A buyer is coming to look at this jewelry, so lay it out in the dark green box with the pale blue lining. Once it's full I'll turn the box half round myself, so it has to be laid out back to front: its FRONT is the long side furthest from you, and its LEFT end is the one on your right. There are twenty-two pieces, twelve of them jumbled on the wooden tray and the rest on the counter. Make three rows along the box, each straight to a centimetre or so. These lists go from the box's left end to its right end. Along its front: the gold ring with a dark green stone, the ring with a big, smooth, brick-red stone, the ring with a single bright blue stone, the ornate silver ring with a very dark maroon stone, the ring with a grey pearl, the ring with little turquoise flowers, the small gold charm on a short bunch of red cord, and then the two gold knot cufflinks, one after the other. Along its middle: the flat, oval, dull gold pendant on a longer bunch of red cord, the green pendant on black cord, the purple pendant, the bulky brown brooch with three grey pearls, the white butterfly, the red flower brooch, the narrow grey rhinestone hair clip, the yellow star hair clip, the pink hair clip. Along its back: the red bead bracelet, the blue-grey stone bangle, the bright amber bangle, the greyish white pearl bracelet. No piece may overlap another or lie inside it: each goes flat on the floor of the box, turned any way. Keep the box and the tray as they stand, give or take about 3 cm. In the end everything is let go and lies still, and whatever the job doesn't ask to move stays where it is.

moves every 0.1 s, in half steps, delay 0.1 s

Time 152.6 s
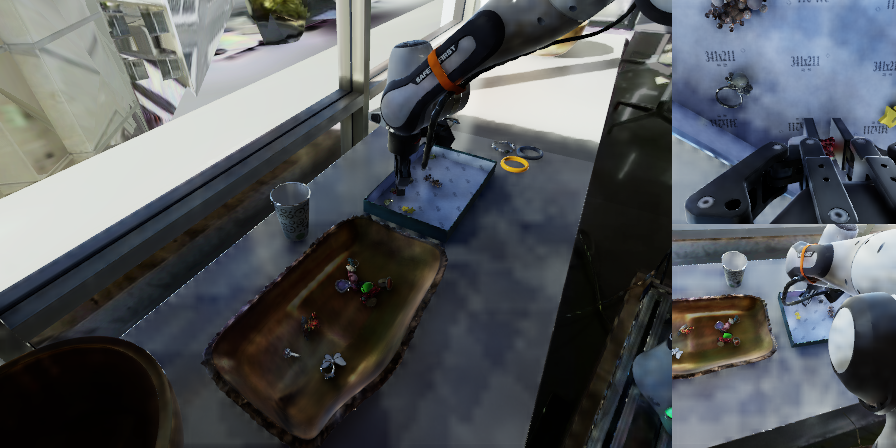C541 R537639440501600498497498400016e597511360

R496514509
R496512507
R496510507
R496510507
R496510507
R496510507
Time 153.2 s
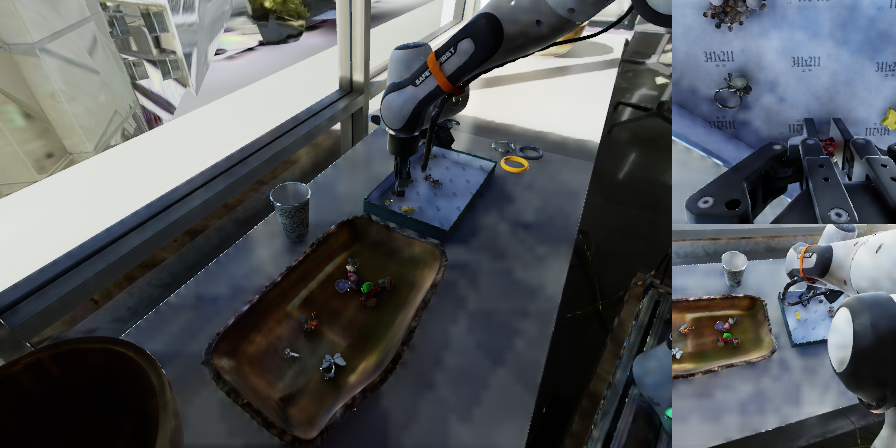C541 R537640440501600498497498400016e597511360

R497510505
R500508502
R502504500
hold
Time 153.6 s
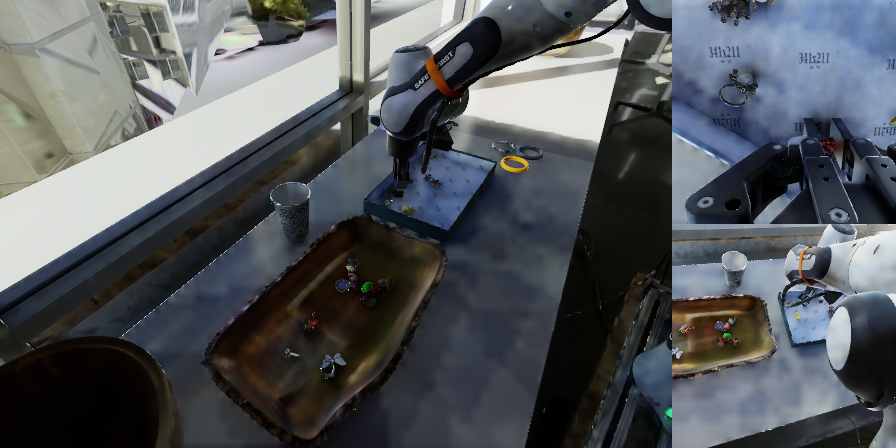C541 R536642441500600499498499400016e596512361

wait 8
R503494497
R503492497
R507492494
R511496493
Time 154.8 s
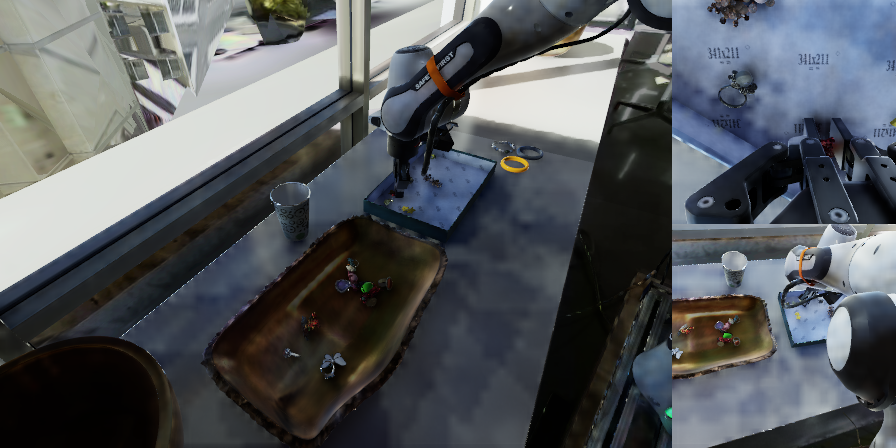C541 R537641440500600500498500400016e597511361

R509500494
R507504496
R504502499
hold
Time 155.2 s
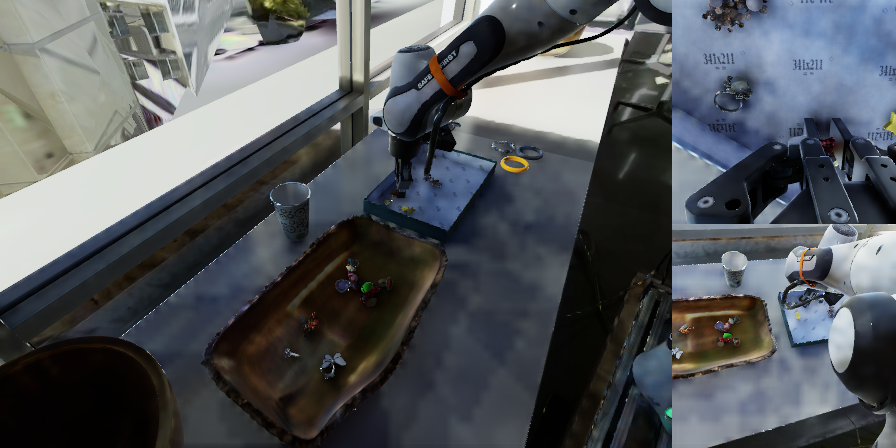C541 R538641439500600499498499400016e597511360

hold
hold
R502500501500500500519
R502500501500500500519
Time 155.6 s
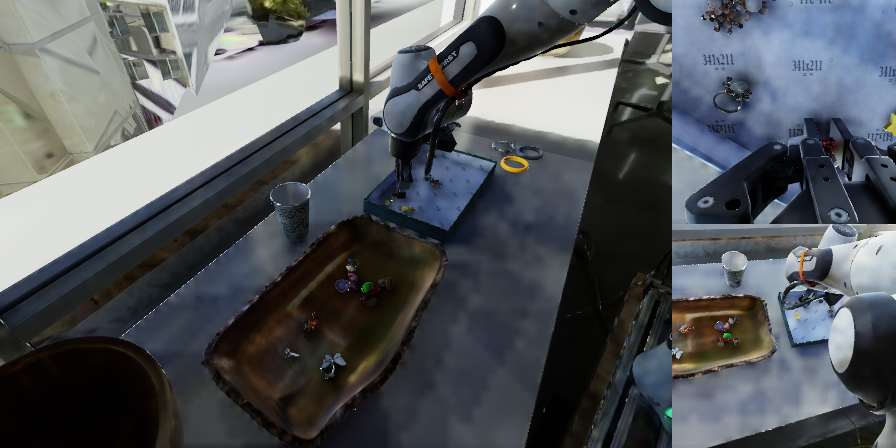C541 R538641440500600499498499400016e597511360

R502500501500500500519
R500500500500500500510
hold
hold
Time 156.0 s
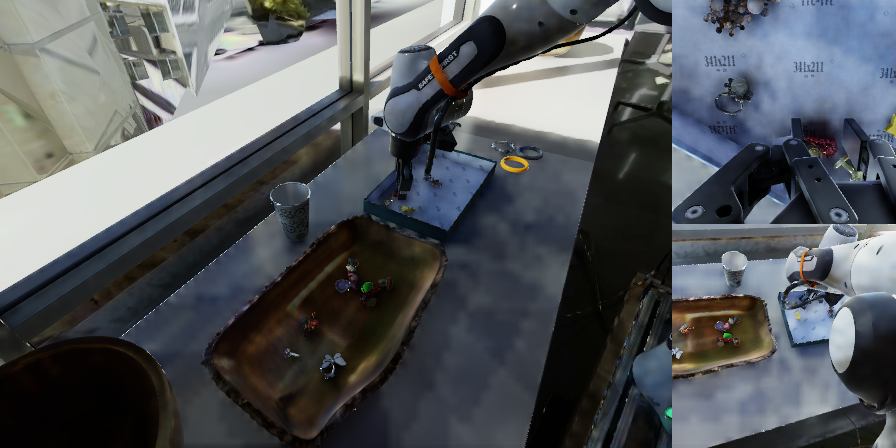C541 R538641440500600500498500400035e598510360

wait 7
R500476500
R501452498
R498432490
R497420478
R492428457497496497500
R486440442499496494500
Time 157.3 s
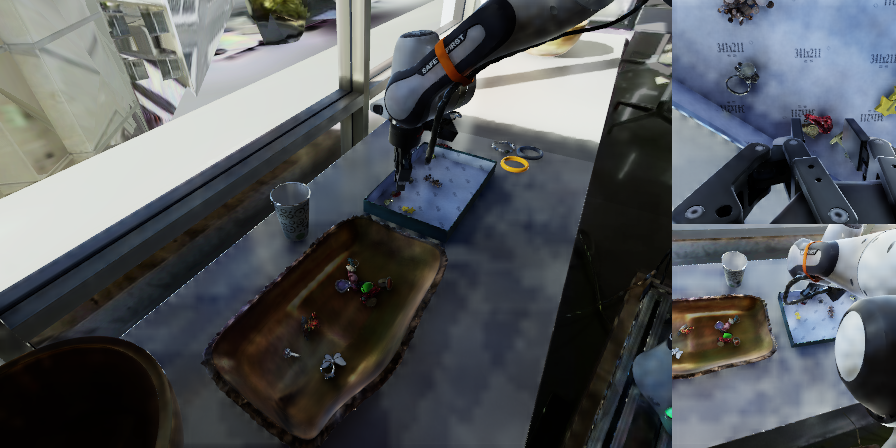C541 R536633440497600501498501400035e600507357

R481456428498494492514
R478468423498494492514
R480474423500494492511
R481478426500496492500
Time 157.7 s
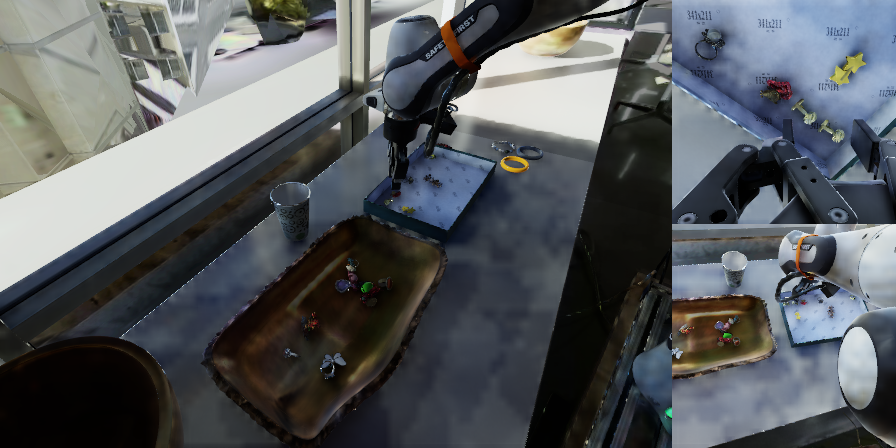C541 R531626430496600500503500400048e602503352

R481480426500496492500
R481482428500496492500
R478484423502494491500
R475486420502494491500
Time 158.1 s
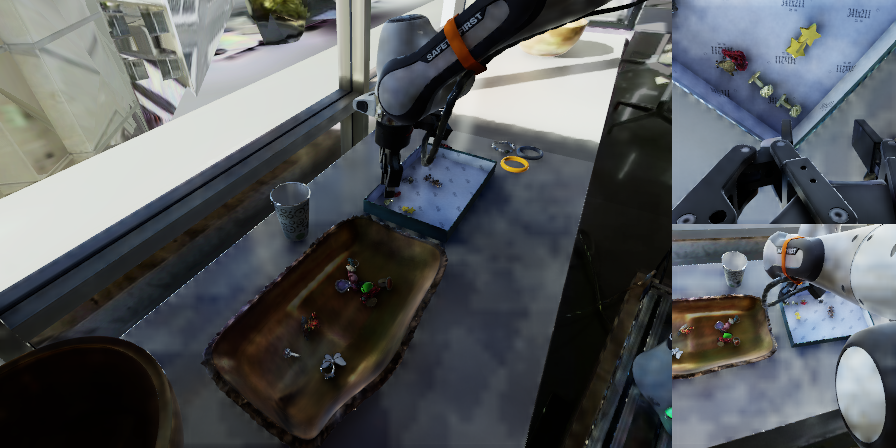C541 R525623418496600499507499400049e603500347

R472486414502494491500
R478488433502496491500
R479490435502496491500
R478492433504494491500
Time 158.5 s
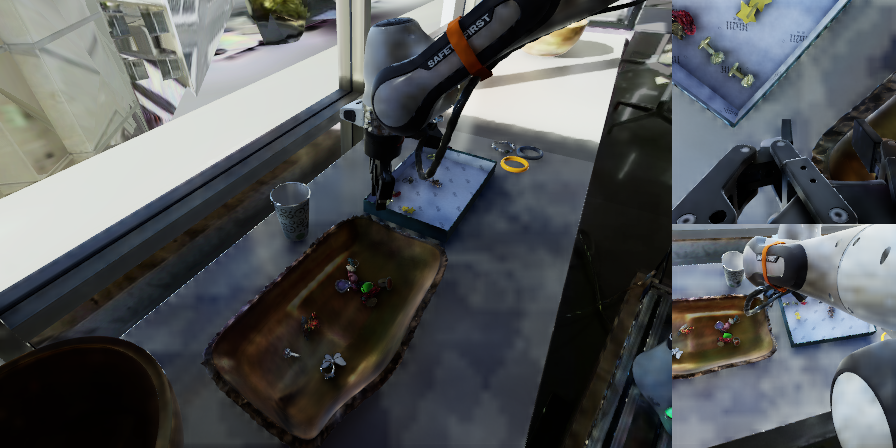C541 R519622406497600498511499401049e603498343

R475492426504494491500
R480492439504496493500
R477494436504496493500
R477496436504496493500
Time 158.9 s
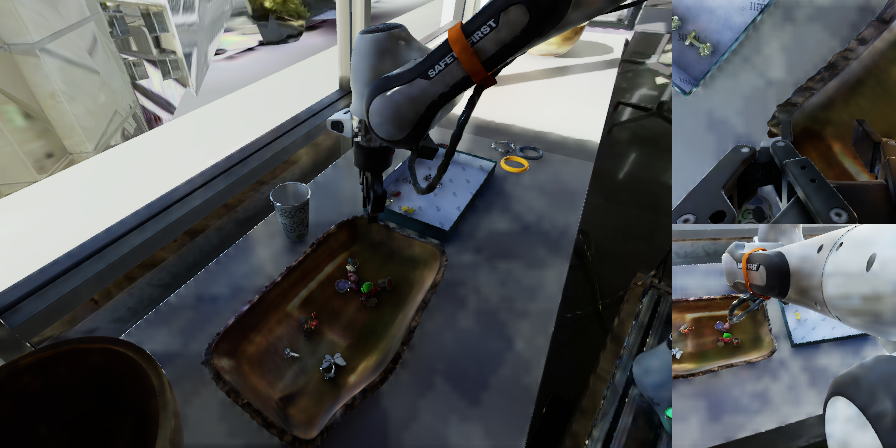C541 R514622396497600498515499401049e603498340

R471498429504494493500
R476498442504496493500
R473500438505496495500
R471502437505496495500
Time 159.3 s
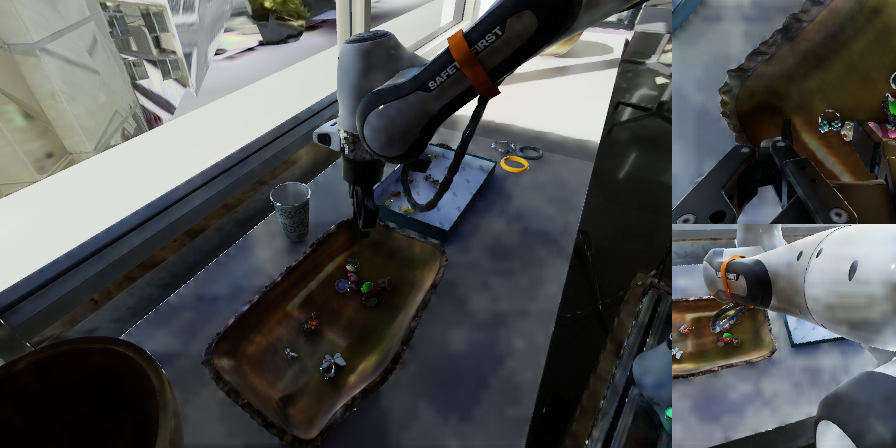C541 R508622383498600498519498402049e602497337

R468504433505494495500
R473504445505496495500
R475508452505496495500
R477510462507498494500
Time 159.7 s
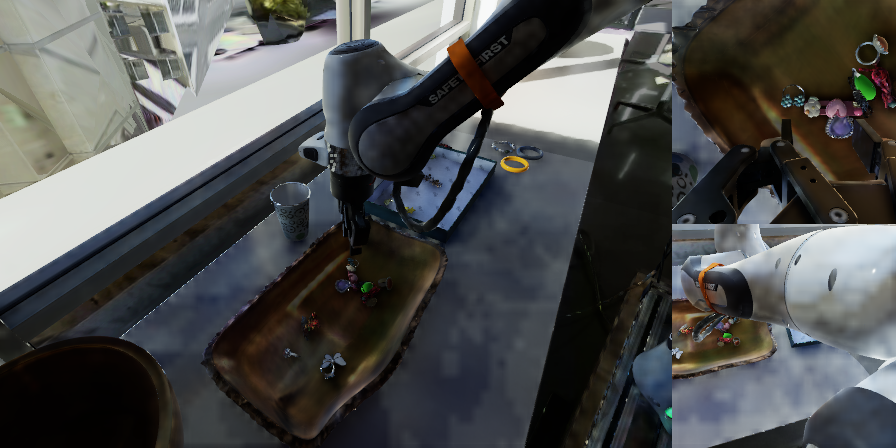C541 R503622373498600497523498403049e601497335

R479512470507498494500
R484512483507500494500
R485516487505500497500
R484518493505500497500
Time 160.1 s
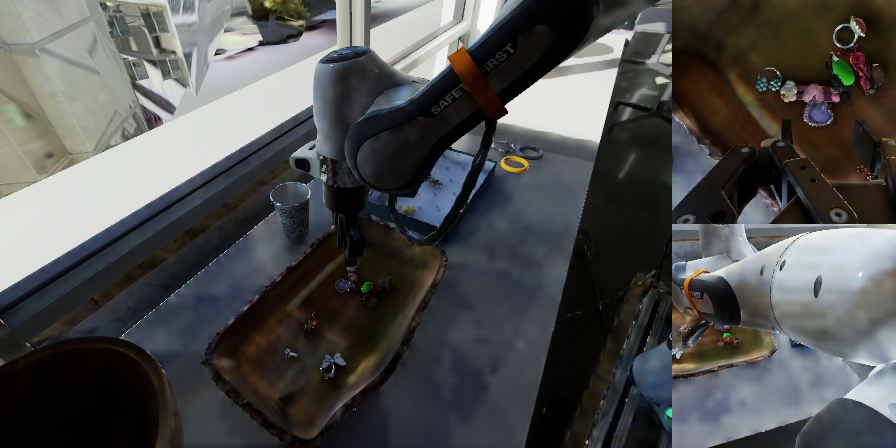C541 R502622367498600497525498403049e600497334

R484520493505500497500
R482520492505500497500
R480518492507500496500
R480518492507500496500
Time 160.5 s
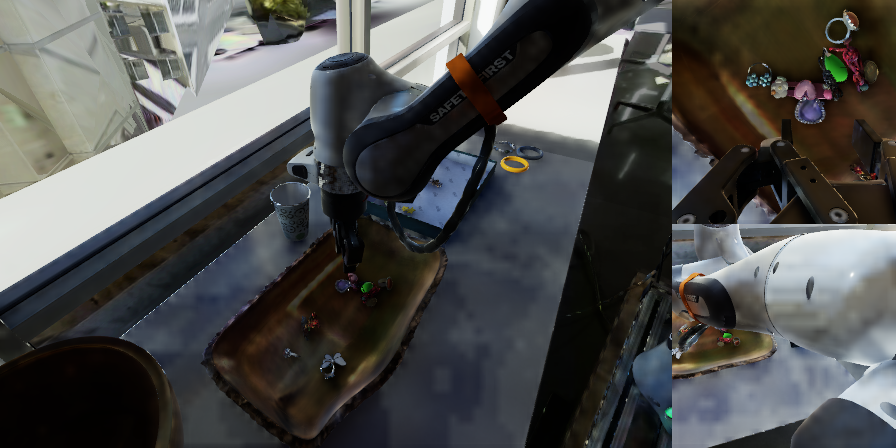C541 R501624365499600497526497403049e599498334

R478518495507502496500
R479514499506502499500
R481512506506502499500
R484510510506502499500
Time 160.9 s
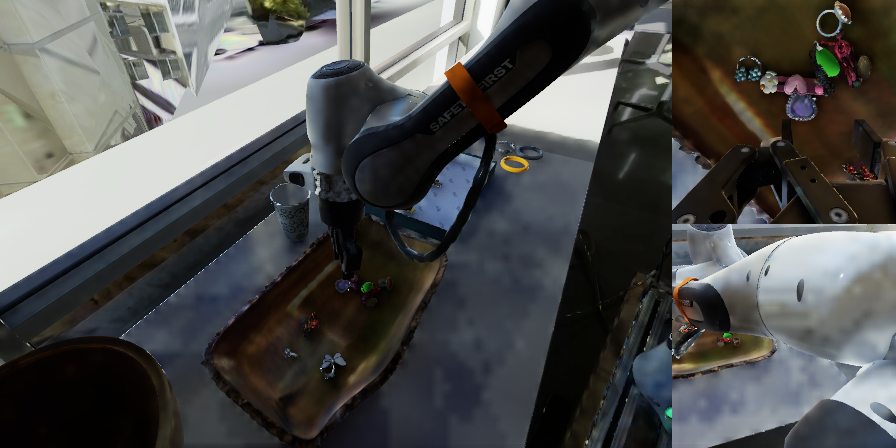C541 R500625362499600497526497404049e598498333

R486510511506502499500
R486510511505502497500
R486510511505502497500
R486508509505502497500
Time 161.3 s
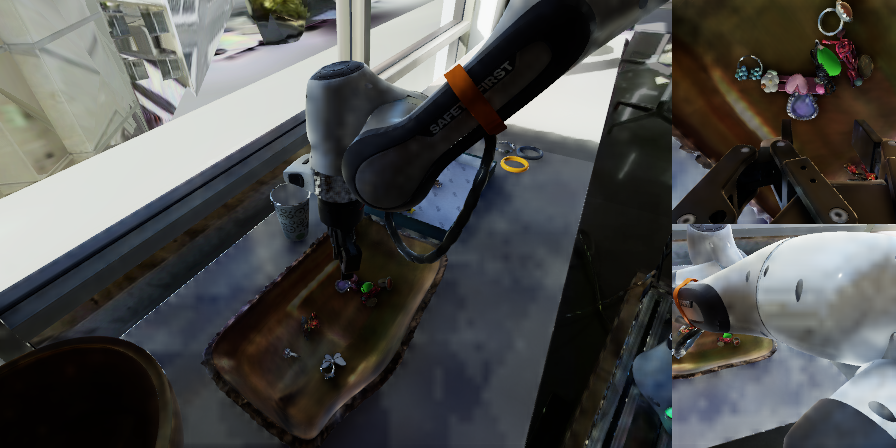C541 R500625363499600498526499404049e598499334

R487506507
R490502502
R496500501
hold
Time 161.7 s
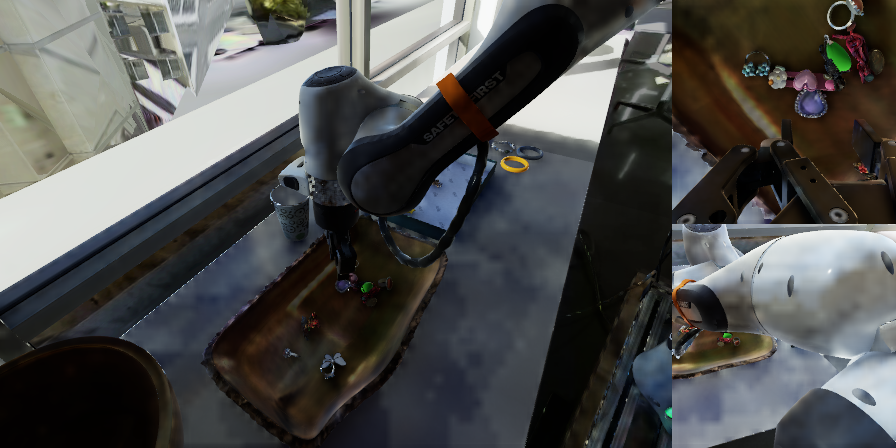C541 R498627364500600500526500403049e596500334

R504496499
R506496499
R506496499
R506496499
R506496499
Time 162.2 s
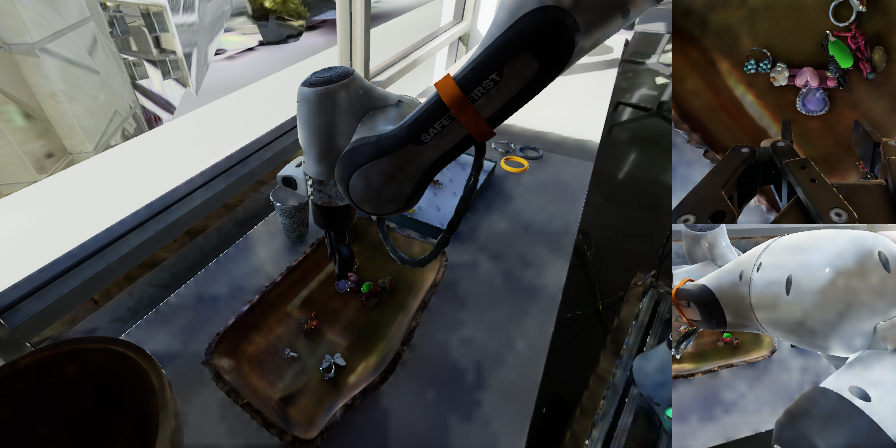C541 R497626364500600500526500403049e596500334

R504496499
R504496499
R504498499
hold
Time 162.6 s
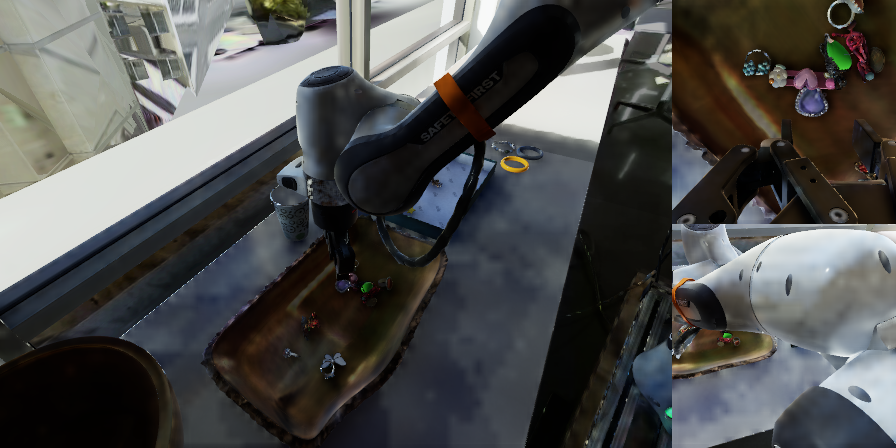C541 R498626364501600500526500403049e595500334

R504518501
R505536503500502502500
R505540503
R505550505500504502500
R502552508
R500550510
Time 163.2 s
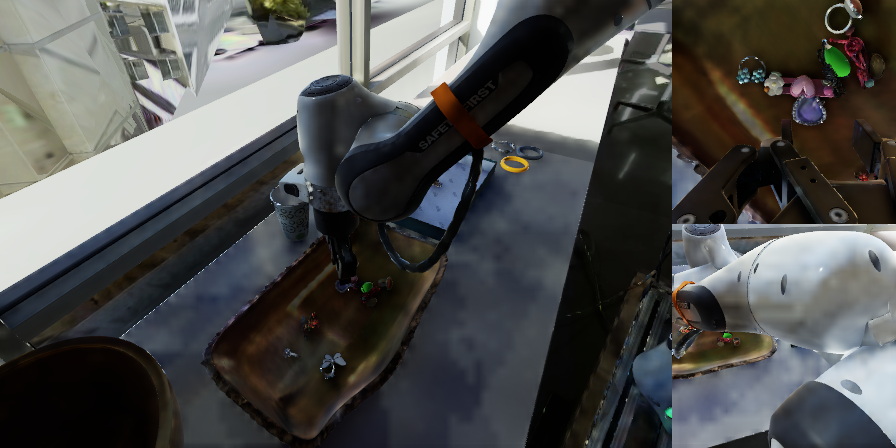C541 R499630363502600499525499403049e594501335

R498546511
R498536509501502506500
R496532507501502506500
R497530507501502506500
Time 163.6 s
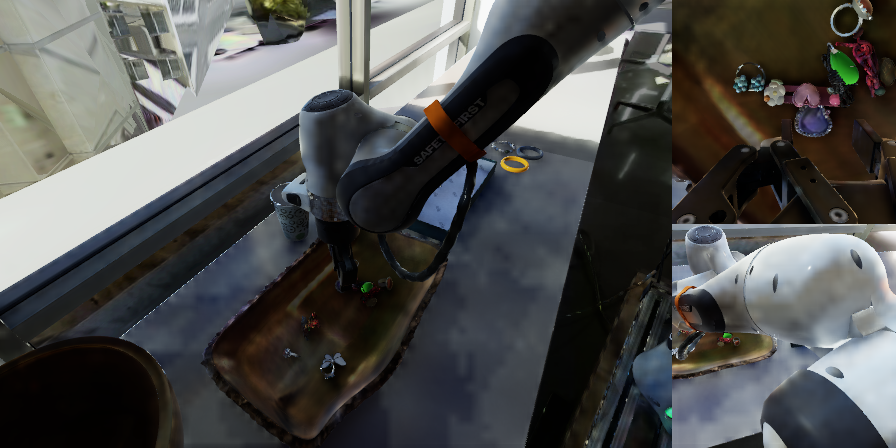C541 R499635364502600499524499403049e592502336

R497528507
R497528507
R497528507
R499526506
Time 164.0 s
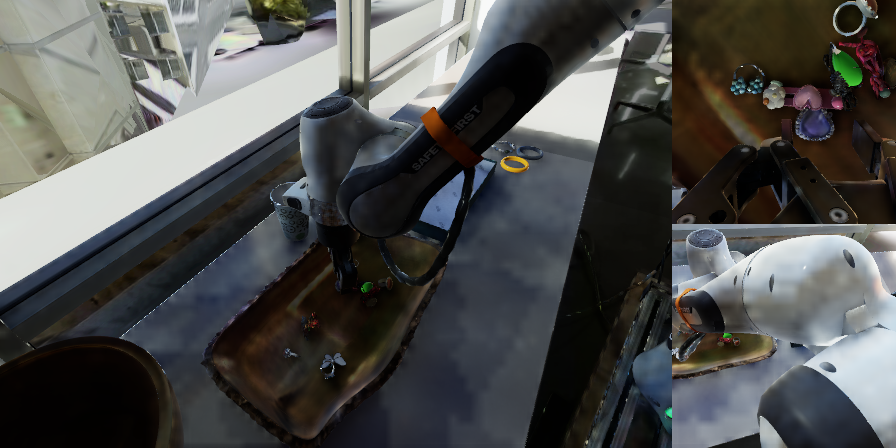C541 R499637364502600499524498403049e591503336

R501524506
R501520506
R500516508
R500514508
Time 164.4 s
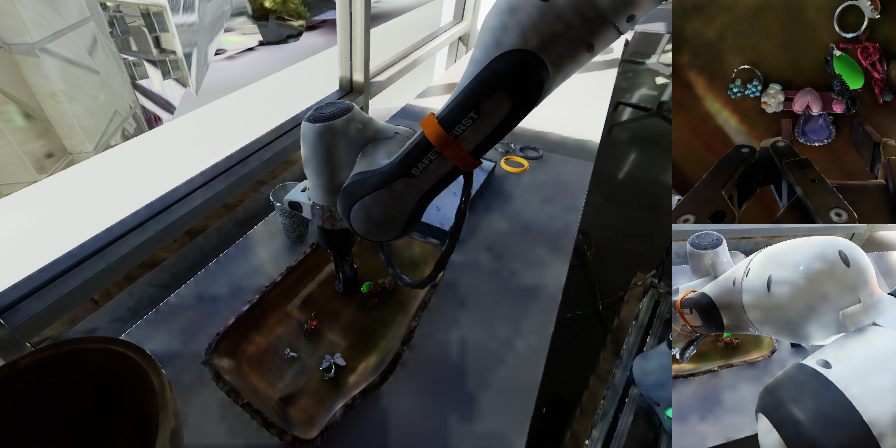C541 R499638363502600499524498403049e590504336

R498514509
R499514506
R501510504
R500504502
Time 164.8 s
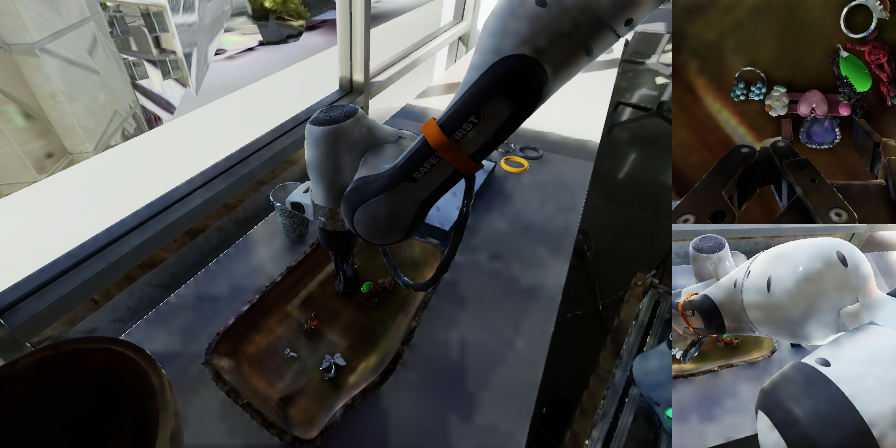C541 R499640364500600500523500403049e590504336

hold
hold
hold
R500498500500500500460
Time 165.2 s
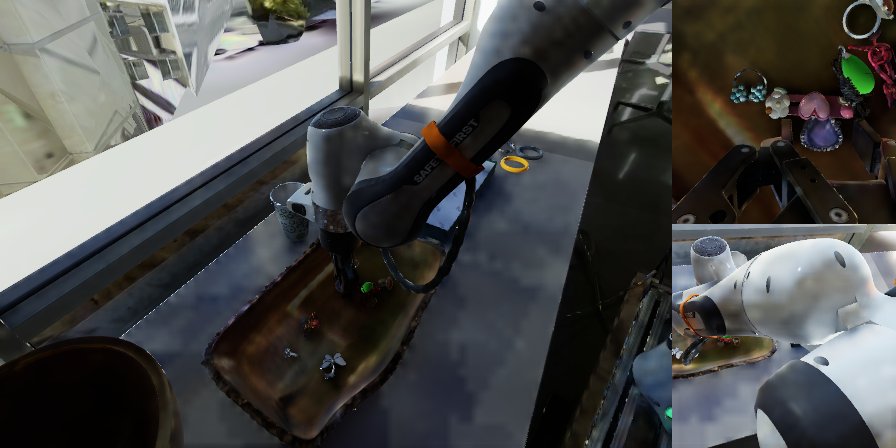C541 R499640364500600500523500403049e590504336

R500498500500500500460
R500498500500500500460
R500498500500500500465
R500498500500500500469
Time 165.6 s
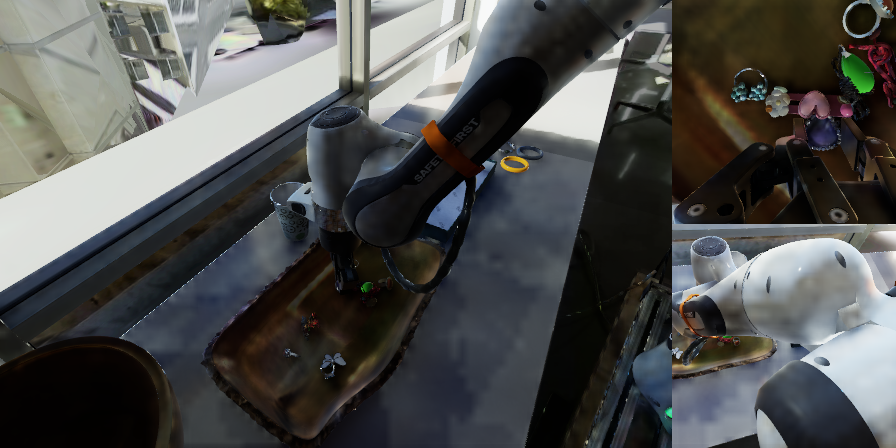C541 R499640364500600500523500403031e590504336

R500498500500500500469
R500498500500500500469
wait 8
R502474500
R502450500
R507430503
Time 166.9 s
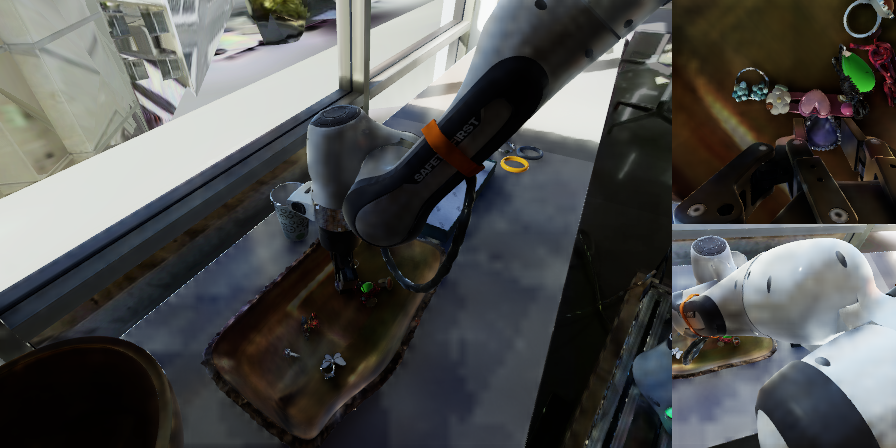C541 R499638365499600500523501403031e592503336

R513418505
R530430522499496496490
R543448537497494495490
R555468551497490495490
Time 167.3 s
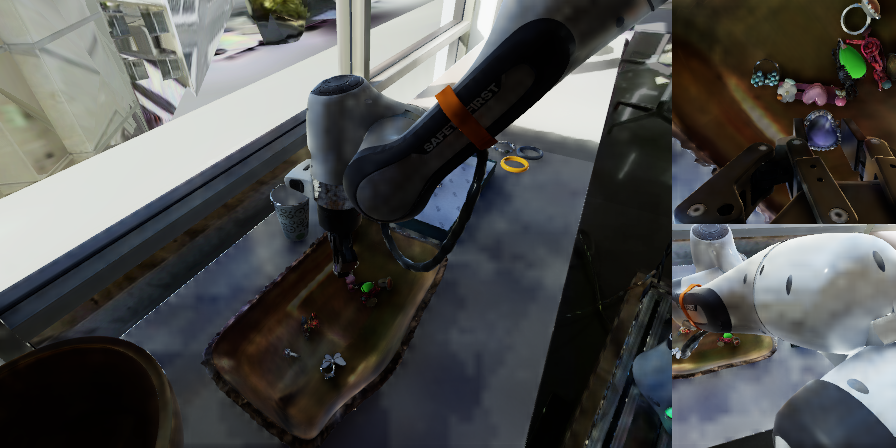C541 R499629367498600501523502403031e596500335

R563482557497488495490
R563488557497486495490
R562490554497486497490
R564490557497484497490
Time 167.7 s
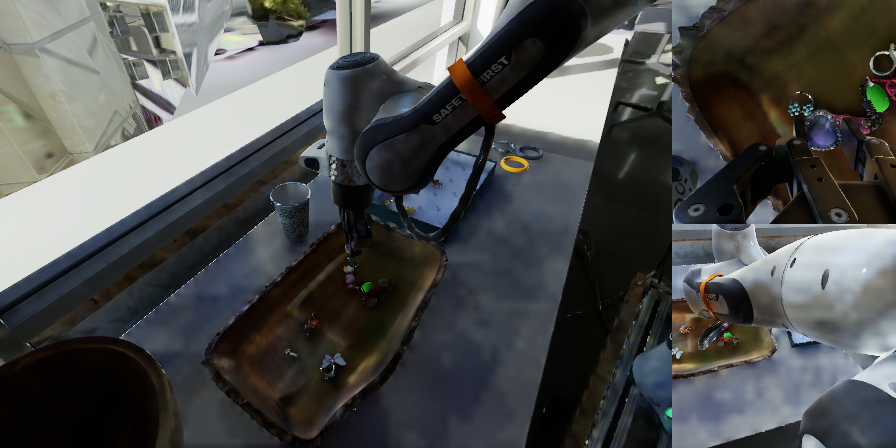C541 R507625379499600502527502404031e601498337

R567490560495484497490
R568488564495484497490
R556490549495486497490
R554492547495486497490
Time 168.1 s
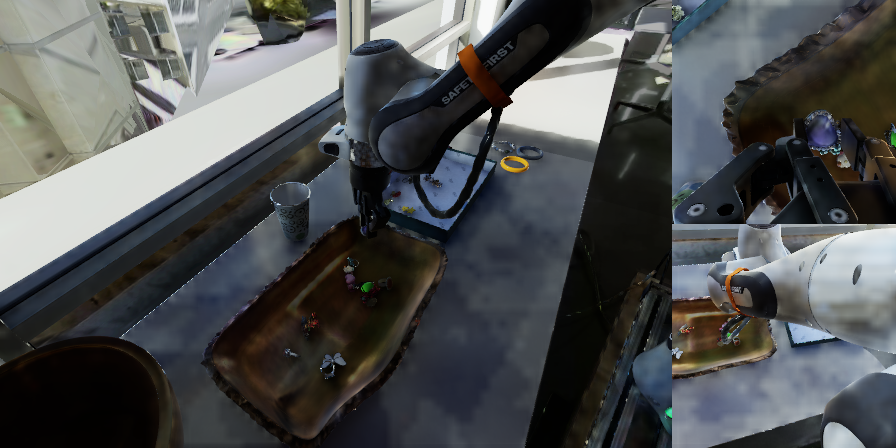C541 R514624389499600502532502405031e603497338

R556494547494486499490
R560494556494484499490
R552494546494488499490
R552494548494488499490
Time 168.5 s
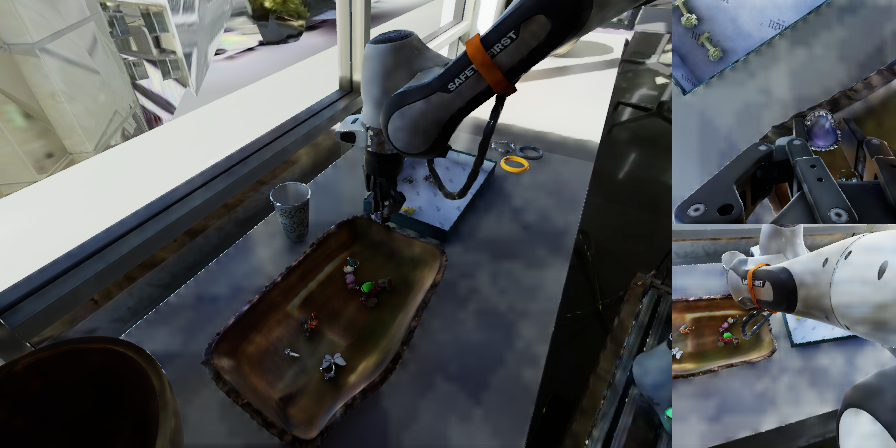C541 R522624399500600503538503407031e606496340

R552494548492486500490
R555496553492486500490
R546496541492488500490
R545496545492488500490
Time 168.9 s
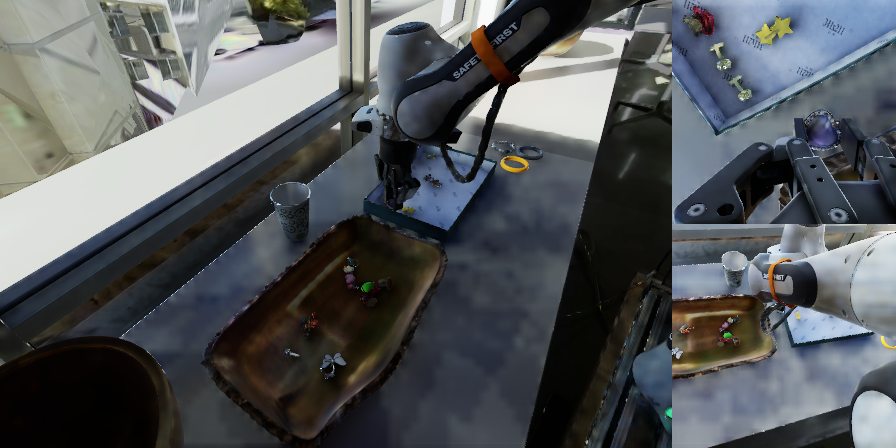C541 R529624409501600503543503410031e608496342

R544496547492486502490
R548496557492486502490
R538496549492488502490
R537498553492488502490
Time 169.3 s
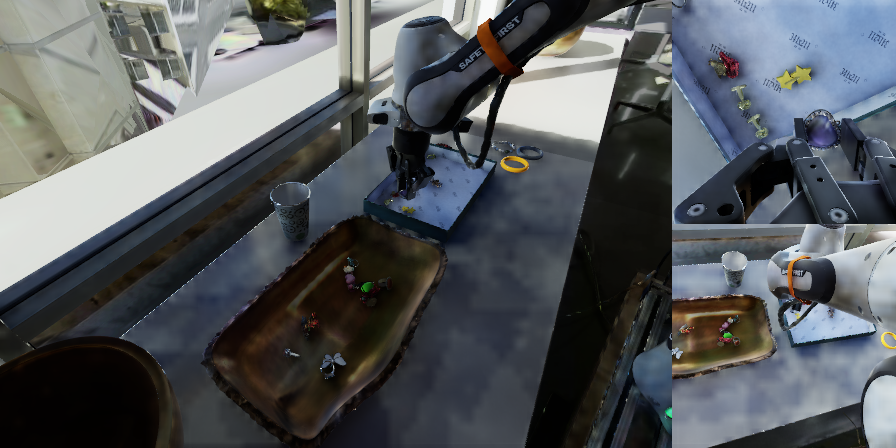C541 R539624419501600503548502412031e610496345

R536500557492488502490
R540504565492486502490
R529506555492488502490
R530510559490488502490
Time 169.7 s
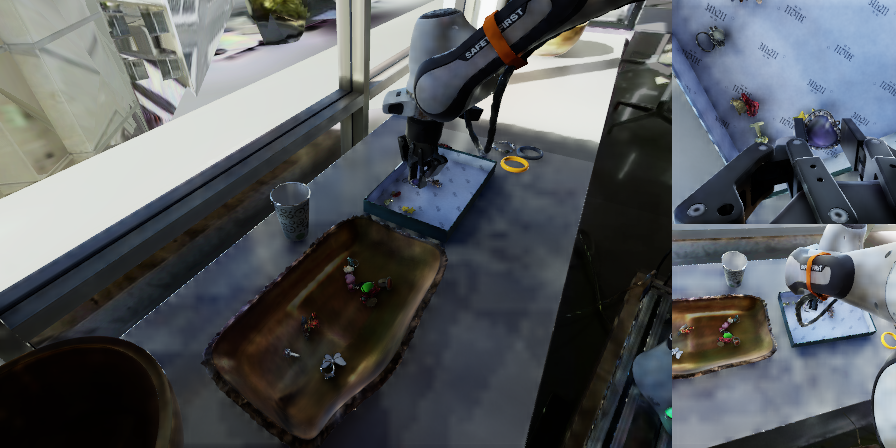C541 R545623427501600504552503414031e611496347

R531512563490488500490
R535514572490486500490
R527514562492488502490
R527516564492488502490
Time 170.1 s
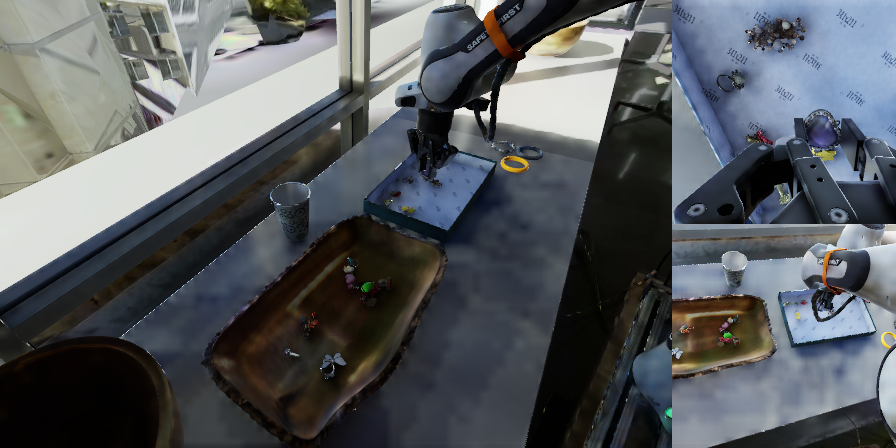C541 R554623438501600503556502417031e611498351

R529518565492486502490
R532518569492486502490
R526516560492488502490
R521518557490490502490
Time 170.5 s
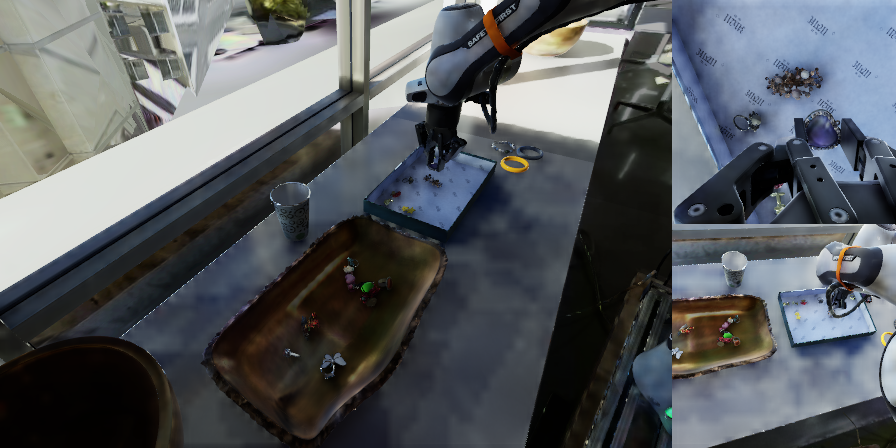C541 R560624446501600504560502420031e611500355

R513518548491490504490
R510518543493490504490
R501516531493492504490
R500516525493494504490
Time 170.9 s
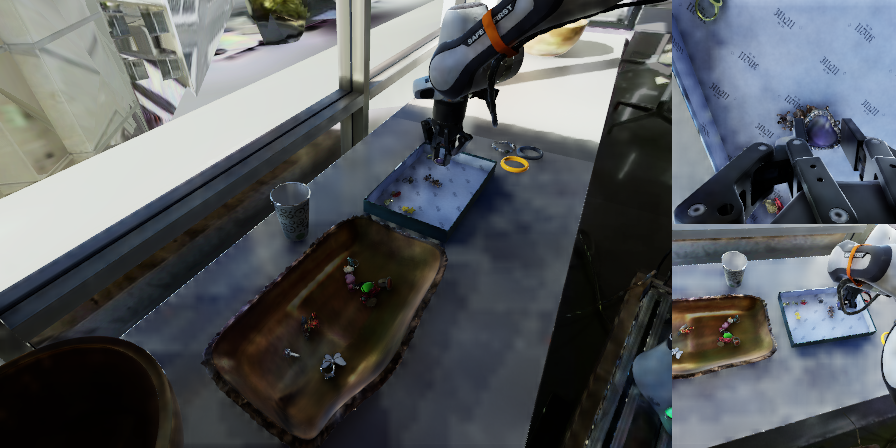C541 R565626454502600503563501423031e611502359

R496516519493494504490
R496516519493494504490
R498516519493494504490
R496516519493494504490
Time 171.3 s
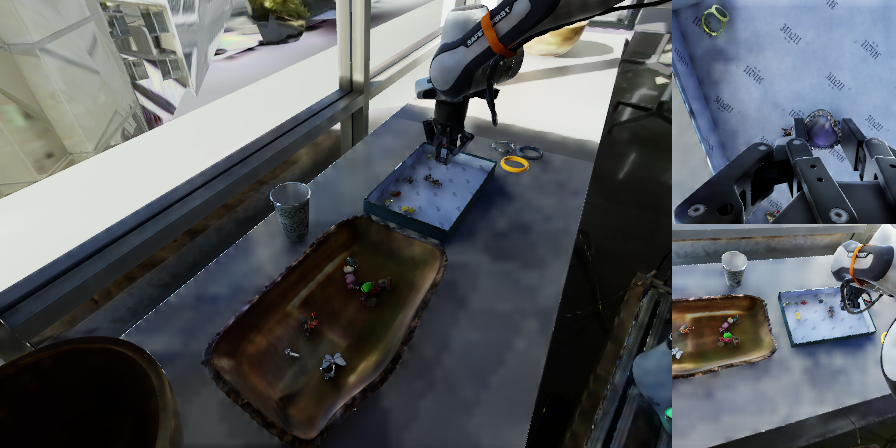C541 R566627456502600503564501423031e611504361

R496516517493494504490
R496516517493494504490
R495514513493496504490
R492512510493496504490
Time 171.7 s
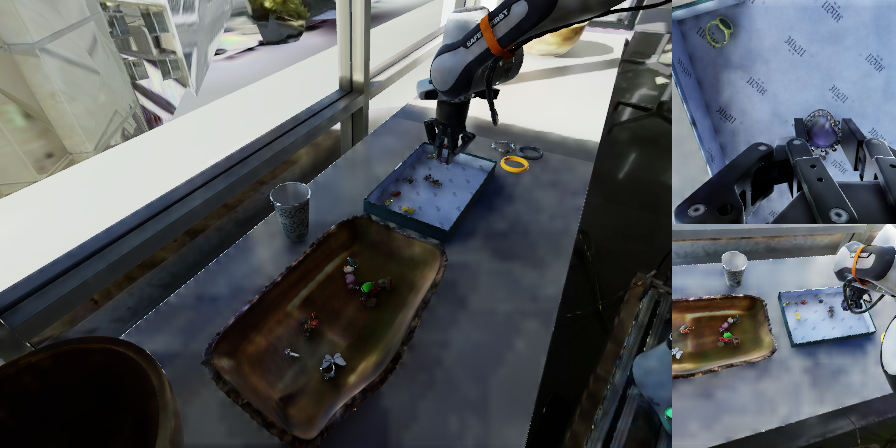C541 R568628459502600503566501424031e611505362

R489510505493496504490
R486508503493496504490
R486506501493498504490
R486506501493498504490
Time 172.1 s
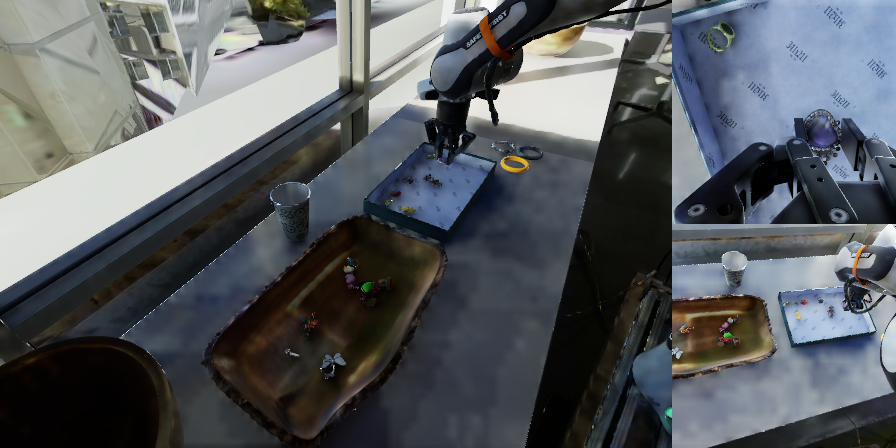C541 R568629459502600503566501425031e611505363

R488506503495498503490
R493506504
R496504501
hold
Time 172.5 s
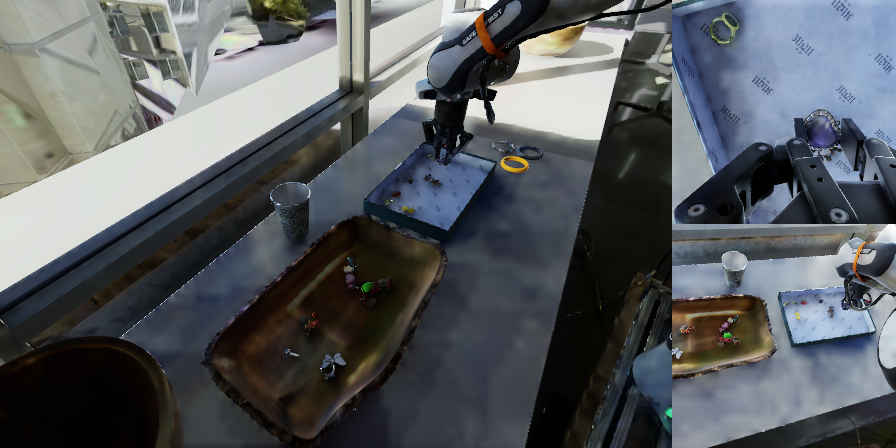C541 R567630460500600500567500425031e610507364

hold
hold
hold
hold
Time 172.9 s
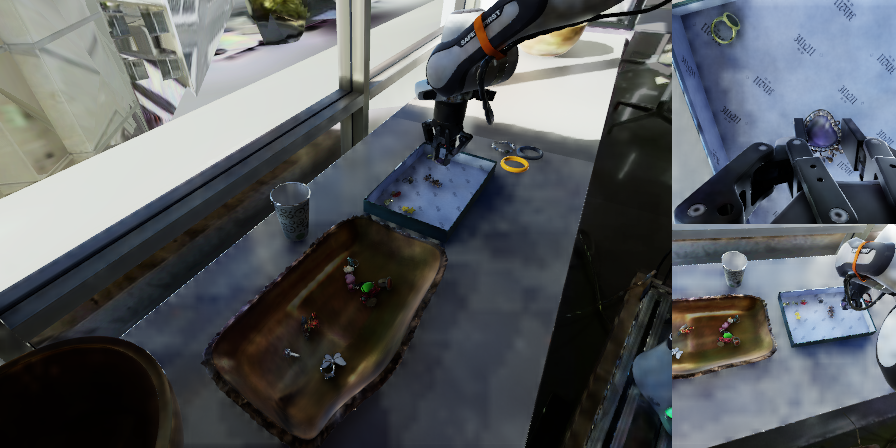C541 R566630460500600500567500426031e610507364

hold
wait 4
R501516498
R500532498
R500534500
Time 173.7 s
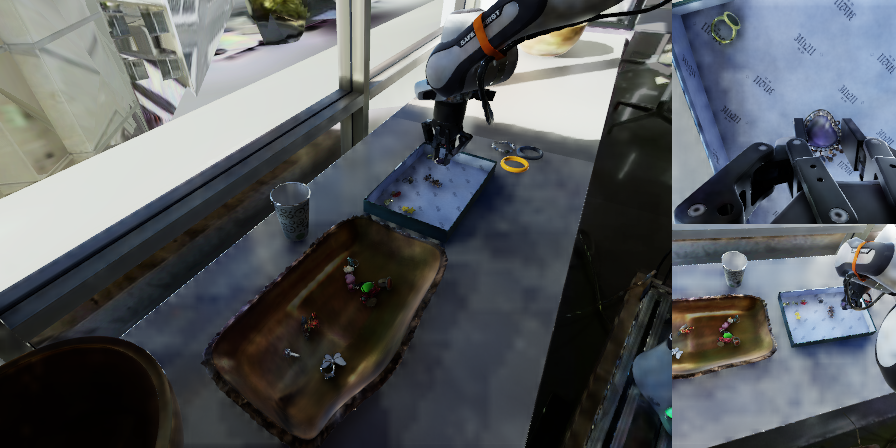C541 R566630460500600500567500426031e609507364

R498544500
R497546505
R496544507
R494540510
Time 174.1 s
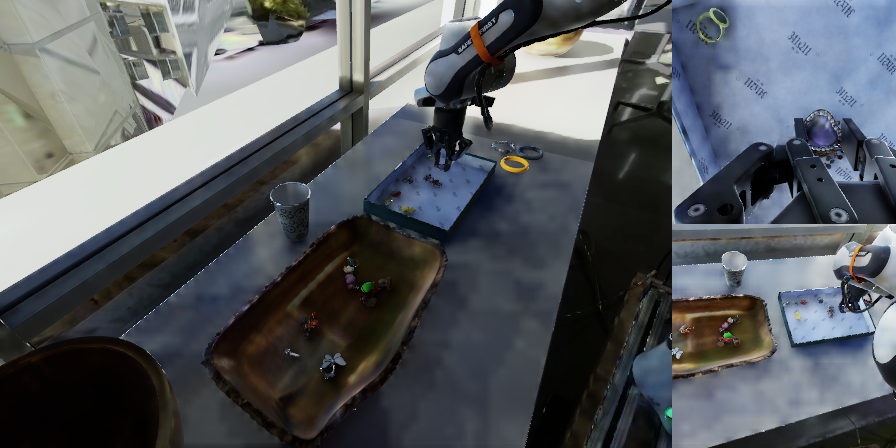C541 R567635458501600498566498425031e608509366

R494536510
R492532510
R492528510
R492526510
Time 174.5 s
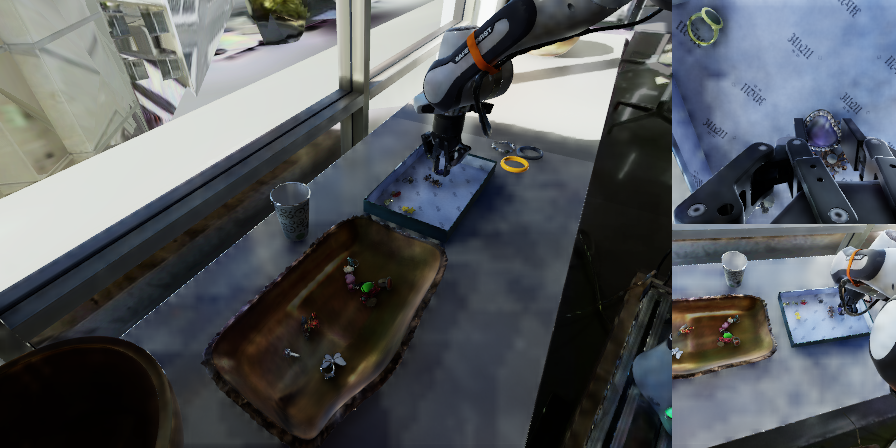C541 R567639459501600498566498425031e608510367

R492524510
R494522508
R493520506
R493518506
